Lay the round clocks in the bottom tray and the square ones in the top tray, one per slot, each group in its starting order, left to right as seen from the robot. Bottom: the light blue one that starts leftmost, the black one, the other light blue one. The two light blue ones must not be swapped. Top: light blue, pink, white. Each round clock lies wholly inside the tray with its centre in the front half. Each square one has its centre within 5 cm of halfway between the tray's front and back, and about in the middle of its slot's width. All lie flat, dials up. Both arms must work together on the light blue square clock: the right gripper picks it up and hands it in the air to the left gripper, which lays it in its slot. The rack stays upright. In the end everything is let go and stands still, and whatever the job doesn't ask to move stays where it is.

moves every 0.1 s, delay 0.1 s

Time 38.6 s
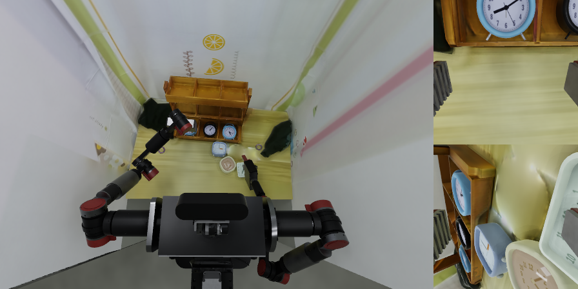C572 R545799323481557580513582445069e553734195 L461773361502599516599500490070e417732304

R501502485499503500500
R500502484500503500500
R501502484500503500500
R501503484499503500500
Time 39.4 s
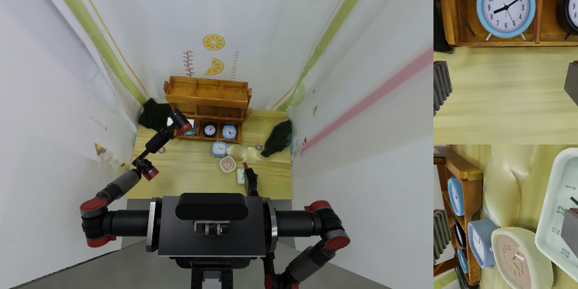C572 R546799311488557581508582443069e558728185 L461773361502599516599500490070e417732304

R500502485500503501500
R500503484499503500500
R501502485499503500500
R500502484499503500500
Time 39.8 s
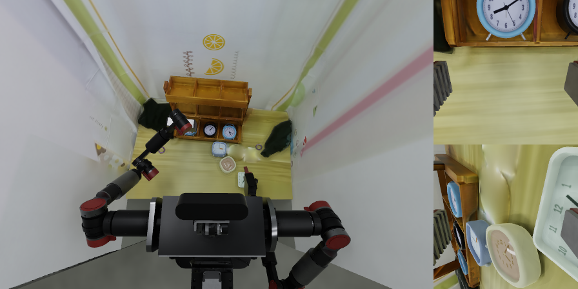C572 R546799305492557582506582443069e561725181 L461773361502599516599500490070e417732304

R500501484500503500500
R501501485500503501500
R501502485499503500500
R500502485499503500500
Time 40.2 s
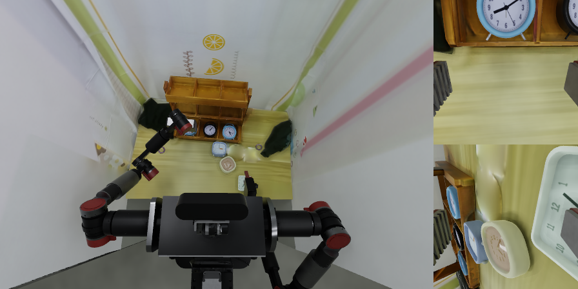C572 R546799299496557582503582443069e564722177 L461773361502599516599500490070e417732304

R500502485500503501500
R500502485500502500500
R500500500500500500500
R500500500500500500500
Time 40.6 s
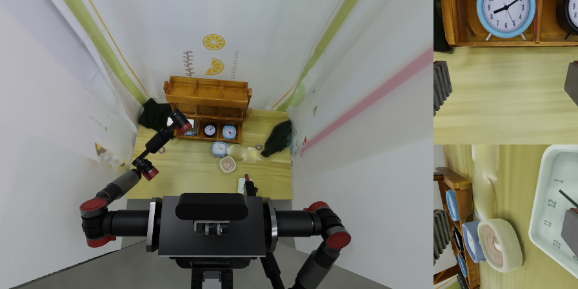C572 R546799294499557582501582443069e565720175 L461773361502599516599500490070e417732304

R502505508
R500500507
R500499501
R500498499
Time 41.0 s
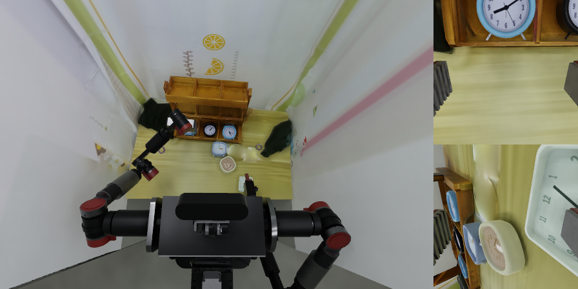C572 R547799296499557582501582443069e564720175 L461773361502599516599500490070e417732304

R499499499
R499500499
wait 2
R500495500
R500489500
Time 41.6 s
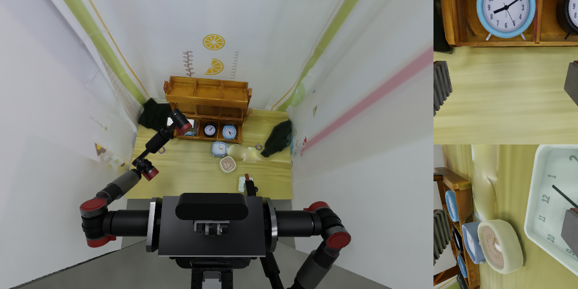C572 R546798296499558582501582442069e564719175 L461773361502599516599500490070e417732304

R500490497
R500495494
R500497493
R500498494
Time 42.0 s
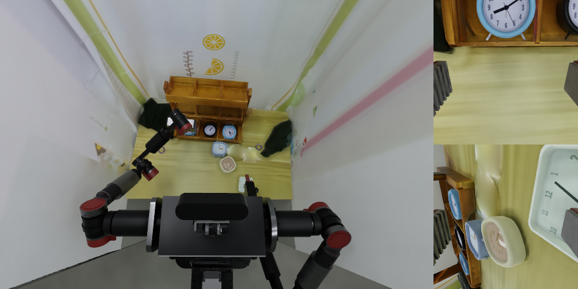C572 R546796294499558581501581442069e563716173 L461773361502599516599500490070e417732304

R500498495
R500498495
R500498496
R500498496
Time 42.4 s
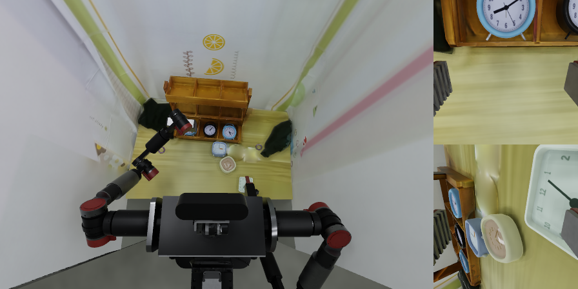C572 R546795292499558581501581442069e565715172 L461773361502599516599500490070e417732304

R499498496
R500499497
R500499498
R500498498
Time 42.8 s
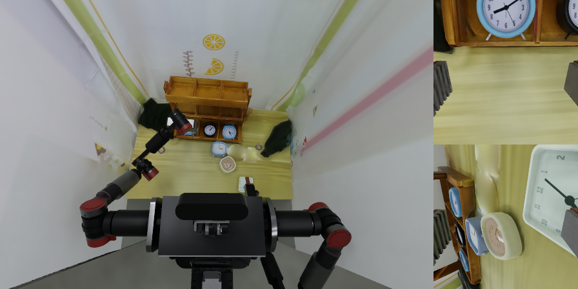C572 R546794290499558581501581442069e566714171 L461773361502599516599500490070e417732304

R500499497
R500499498
R500499498
R500499498
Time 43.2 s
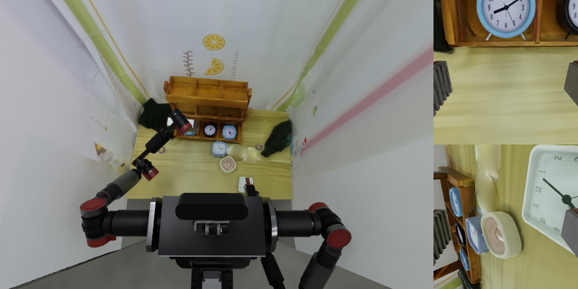C572 R546794289499558581501581442069e566713171 L461773361502599516599500490070e417732304

R500499498
R500499498
R500499497
R500499498
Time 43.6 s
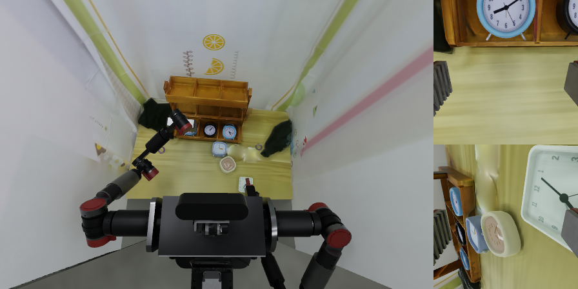C572 R546793288499558581501581442069e567712170 L461773361502599516599500490070e417732304

R499499498
R500499498
hold
hold
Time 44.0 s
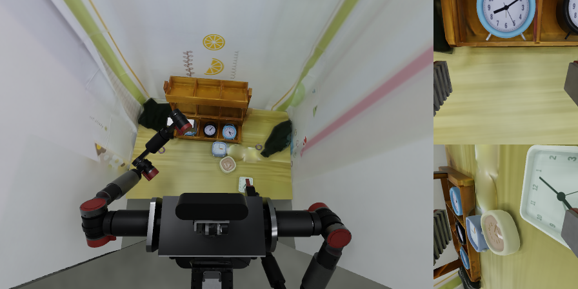C572 R546793288499558581501581442069e567712170 L461773361502599516599500490070e417732304

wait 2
R500502506
R501504511
R501505513
R501506513500501500500
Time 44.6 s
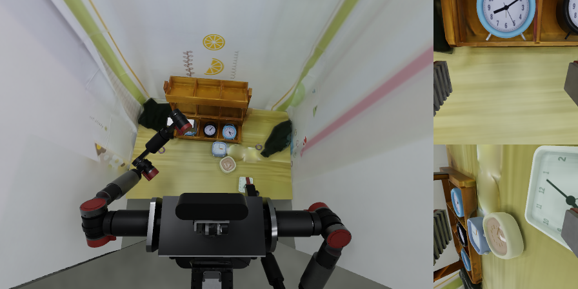C572 R547793291499558581501581442069e566713171 L461773361502599516599500490070e417732304

R501504510
R500504509
R501505512
R501505513500501500500
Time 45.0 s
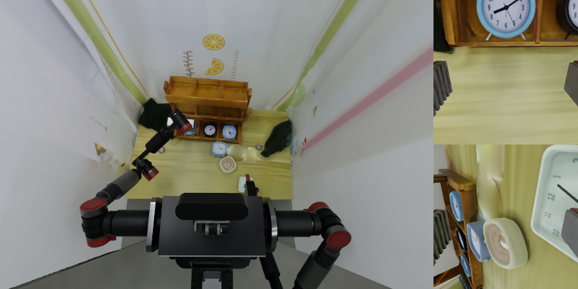C572 R547796295500558581500581442069e562716174 L461773361502599516599500490070e417732304

R501505513
R500504510
R500505504
R500508500
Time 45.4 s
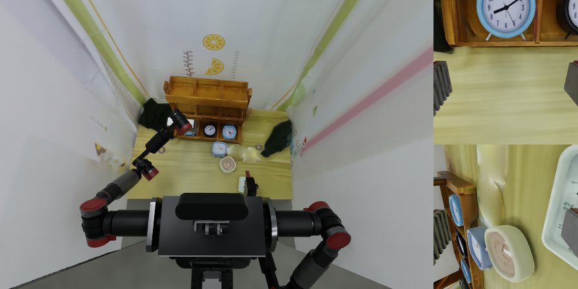C572 R547798300500558581499581442069e559719177 L461773361502599516599500490070e417732304

R500507498
R500505497
R500504491
R500502487
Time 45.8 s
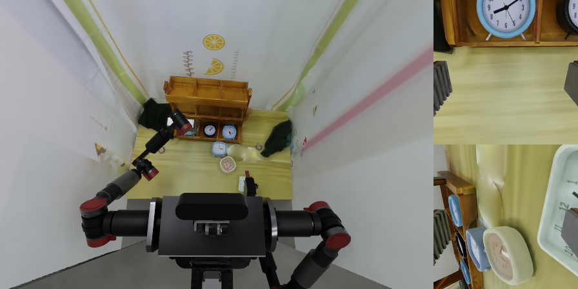C572 R547799300501557582500582443069e561721177 L461773361502599516599500490070e417732304

R499502485
R499502484
R499502484
R499503486
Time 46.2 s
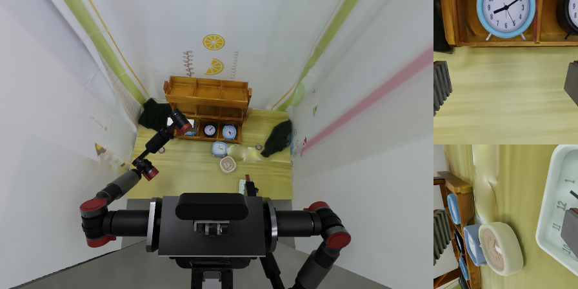C572 R547799295501557582500582443069e566720175 L461773361502599516599500490070e417732304

R500500500500500500500
R500500500
R500504492
R501500496
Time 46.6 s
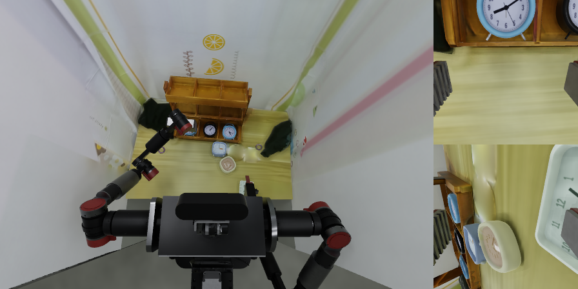C572 R547799293501556583499583444069e567719174 L461773361502599516599500490070e417732304

R500499500
R500499500
hold
hold
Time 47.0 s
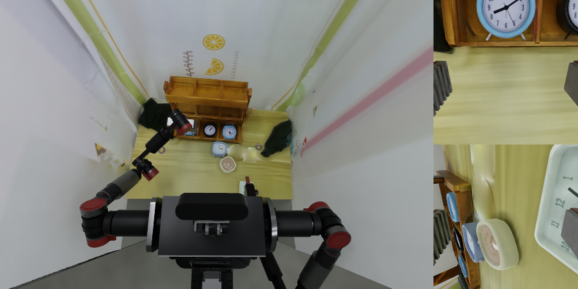C572 R547799292501557582500582443069e568719173 L461773361502599516599500490070e417732304

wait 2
R500494500
R500488500
R500490497
R500495493
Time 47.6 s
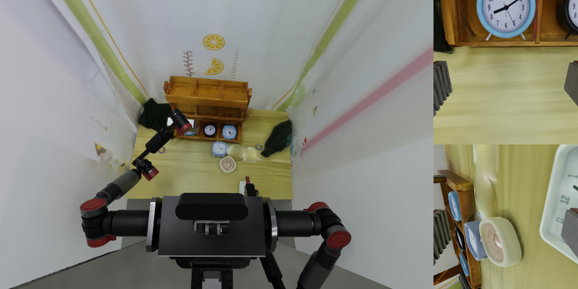C572 R547796291501557582499582443069e567717172 L461773361502599516599500490070e417732304

R500497492
R500497494
R500498495
R500498495
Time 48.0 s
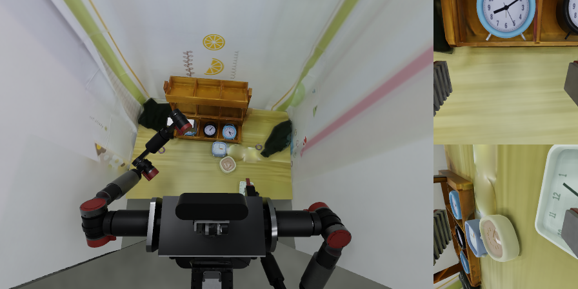C572 R547795289501558582499582442069e568714171 L461773361502599516599500490070e417732304

R500498495
R500498496
R500498496
R500498497
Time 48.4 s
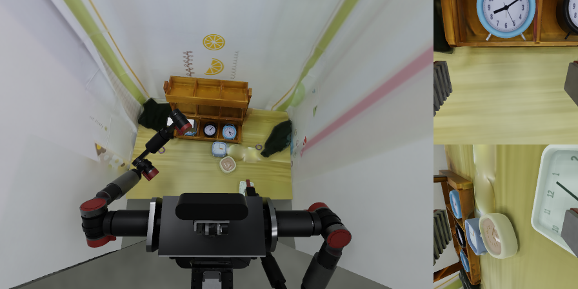C572 R547794287501558582499582442069e569713170 L461773361502599516599500490070e417732304

R500498498
R500498497
R500499497
R500499498
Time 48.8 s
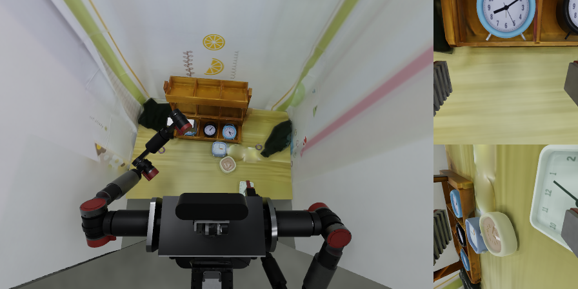C572 R547794286501558582500582442069e570712169 L461773361502599516599500490070e417732304

R500499498
R500499498
R500499498
R500498498
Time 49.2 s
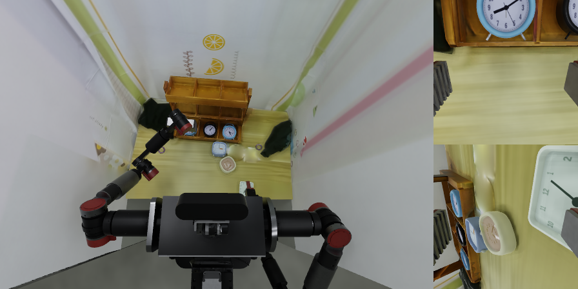C572 R547793285501558582500582442069e571711168 L461773361502599516599500490070e417732304

R500498498
R500499498
R500499498
R500499498
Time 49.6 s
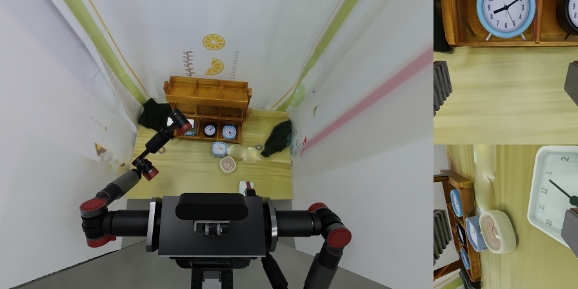C572 R547793284501558582500582442069e571711168 L461773361502599516599500490070e417732304

hold
hold
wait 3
R501503505499500500500
R502506510
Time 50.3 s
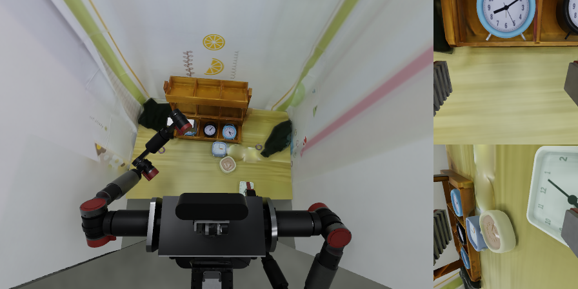C572 R547793284501558582500582442069e571711168 L461773361502599516599500490070e417732304

R501507511
R501507511499500500500
R502507512
R502507512
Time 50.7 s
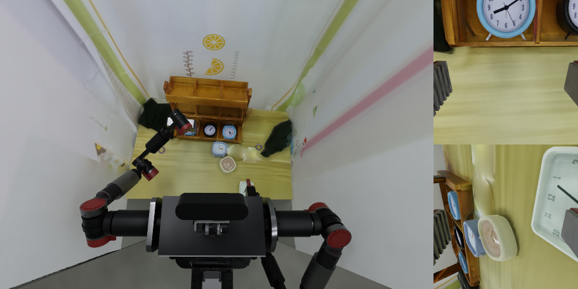C572 R548795289501559581500581441069e567713171 L461773361502599516599500490070e417732304

R501507511499500501500
R500508506
R500508502
R500507498
